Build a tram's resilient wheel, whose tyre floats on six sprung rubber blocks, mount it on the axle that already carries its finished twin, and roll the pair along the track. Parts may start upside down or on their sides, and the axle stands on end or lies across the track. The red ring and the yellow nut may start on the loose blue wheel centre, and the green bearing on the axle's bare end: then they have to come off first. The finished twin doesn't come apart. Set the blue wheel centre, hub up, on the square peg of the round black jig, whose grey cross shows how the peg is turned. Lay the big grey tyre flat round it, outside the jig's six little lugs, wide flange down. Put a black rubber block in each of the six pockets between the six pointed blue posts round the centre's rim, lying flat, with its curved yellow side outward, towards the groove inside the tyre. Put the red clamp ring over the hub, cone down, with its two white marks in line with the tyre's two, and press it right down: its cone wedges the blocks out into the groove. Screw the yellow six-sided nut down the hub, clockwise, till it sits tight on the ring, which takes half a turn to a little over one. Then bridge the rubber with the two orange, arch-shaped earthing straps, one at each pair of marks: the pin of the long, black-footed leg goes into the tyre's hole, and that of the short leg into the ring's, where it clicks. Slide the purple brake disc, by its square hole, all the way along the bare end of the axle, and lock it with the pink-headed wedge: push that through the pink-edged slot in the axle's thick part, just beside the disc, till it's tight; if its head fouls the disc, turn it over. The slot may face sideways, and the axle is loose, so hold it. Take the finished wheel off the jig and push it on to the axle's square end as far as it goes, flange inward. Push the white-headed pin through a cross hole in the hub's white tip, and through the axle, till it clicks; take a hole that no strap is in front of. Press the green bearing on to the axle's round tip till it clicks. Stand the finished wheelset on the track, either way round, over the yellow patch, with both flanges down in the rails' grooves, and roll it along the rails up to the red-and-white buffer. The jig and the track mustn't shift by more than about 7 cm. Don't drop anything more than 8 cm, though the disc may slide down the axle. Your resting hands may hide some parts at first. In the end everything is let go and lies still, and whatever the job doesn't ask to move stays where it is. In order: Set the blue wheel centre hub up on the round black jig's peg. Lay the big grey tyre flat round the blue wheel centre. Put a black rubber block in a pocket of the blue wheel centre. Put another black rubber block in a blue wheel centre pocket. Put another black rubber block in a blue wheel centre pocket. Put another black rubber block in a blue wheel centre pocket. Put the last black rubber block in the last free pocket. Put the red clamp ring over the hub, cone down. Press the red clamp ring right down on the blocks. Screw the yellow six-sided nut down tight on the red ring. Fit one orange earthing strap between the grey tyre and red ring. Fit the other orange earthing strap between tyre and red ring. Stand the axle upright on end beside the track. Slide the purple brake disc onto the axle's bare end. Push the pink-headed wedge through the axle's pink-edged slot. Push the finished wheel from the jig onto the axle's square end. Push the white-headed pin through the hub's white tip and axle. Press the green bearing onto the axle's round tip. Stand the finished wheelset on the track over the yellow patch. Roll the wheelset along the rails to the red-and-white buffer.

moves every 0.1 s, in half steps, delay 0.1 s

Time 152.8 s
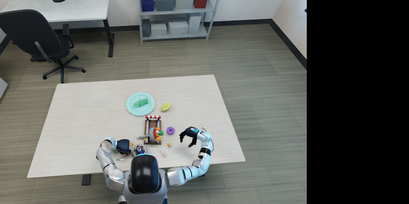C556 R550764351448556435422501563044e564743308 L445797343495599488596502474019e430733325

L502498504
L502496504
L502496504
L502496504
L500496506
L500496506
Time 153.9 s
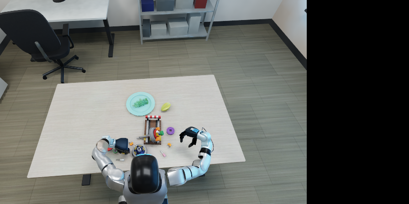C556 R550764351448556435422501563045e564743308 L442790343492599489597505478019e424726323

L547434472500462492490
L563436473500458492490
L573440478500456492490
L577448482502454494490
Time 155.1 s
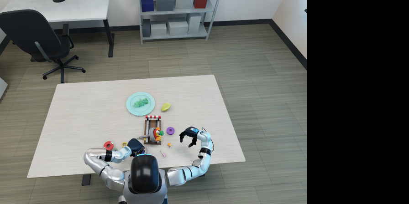C556 R550764351448556435422501563045e564743308 L473773333504599485583505555019e418723318

L522518539510456501490
L514518537508464500490
L506516530508476498490
L505514522508484496490
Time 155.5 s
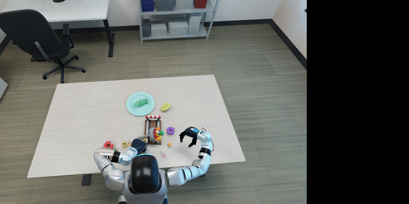C556 R550764351448556435422501563045e564743308 L478778336505599487569506573019e426734322

L505512516508490496490
L509508514508494496490
L509506516508496496490
L509506514506496496490
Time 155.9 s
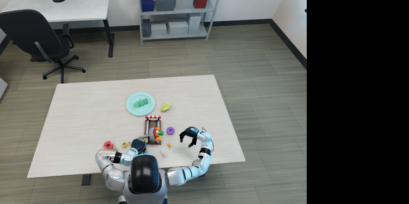C556 R550764351448556435422501563045e564743308 L477782338505599488563506577019e428738321

L509506512506496496490
L509502511506498494490
L509496511508500494490
L511492511508500494490
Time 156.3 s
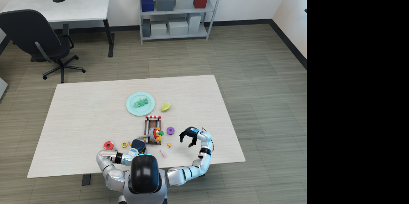C556 R550764351448556435422501563045e564743308 L477785338505599488561506579019e428739321

L509490511506500496490
L510490509506502496490
L510490507506502496490
L510490509506502496490
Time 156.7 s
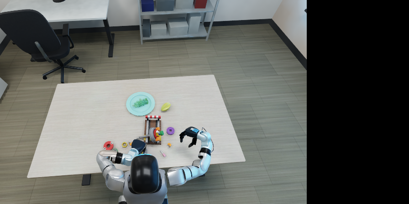C556 R550764351448556435422501563045e564743308 L478785339506599488561506579019e428739321

L508490508506502496490
L510490507506502496490
L508492506506502496490
L510492507506502496490
L510490507506502494490
L508490506506502496490
L510492507506502496490
L510490507506502496490
L506494504504500498490
L502498500500500498490
L502498500
L504498500
L506496502
L506494502
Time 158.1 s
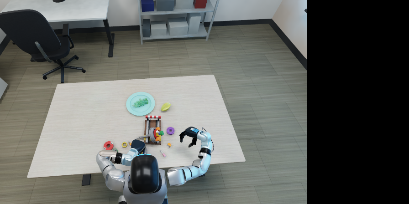C556 R550764351448556435422501563045e564743308 L477785338505599487561507579019e428740321

L506494504
L508494502
L508494502
L508494502
L508494502
L508494502
L508494502
L508494502
L508494502
L508494502
L516486505506496496490
L522480507508490492490
L518480507508492492490
L510486509506496494490
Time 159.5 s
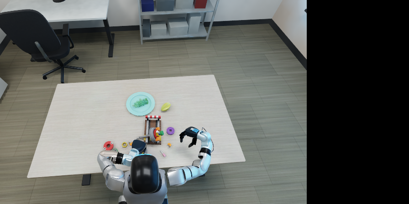C556 R550764351448556435422501563045e564743308 L478784338507599488558506581019e430741321

L508490506504500496490
L508492506
L506492504
L506492504
L506492504
L506492504
L508492504
L506494504
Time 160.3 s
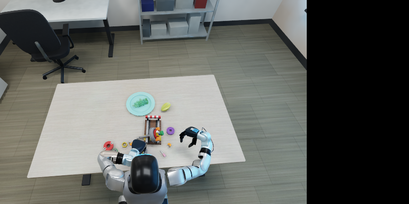C556 R550764351448556435422501563045e564743308 L479783339508599489557504582019e430741321

L504496504
L504496504
L504496504
L504496504
L504496504
L504496504
L504496504
L502496504
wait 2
Le497524482
Le494544460
